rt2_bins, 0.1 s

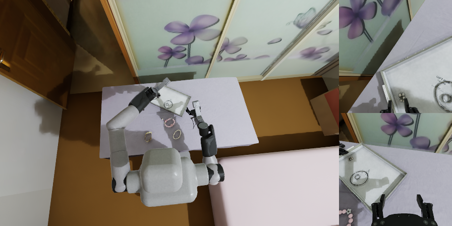R 460 -226 132, 80 9 -60, 13 -99 3, 70. L 644 35 76, 47 -13 -87, -74 -59 -31, 28. Camera 44 -22 1285, 32 -2 -95, -9 -100 -1

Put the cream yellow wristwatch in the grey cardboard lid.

0 128 128 128 128 128 128 0 116 132 128 126 130 134 10
